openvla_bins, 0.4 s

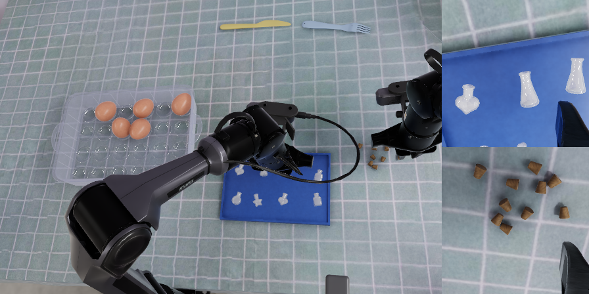R 347 8 806, 20 39 90, 98 -12 -16, 14. L 111 34 849, 25 26 93, 94 15 -29, 25. Camera 863, -21 -38 -90

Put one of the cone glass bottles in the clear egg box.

129 128 130 128 128 129 35 128 129 128 129 129 128 62
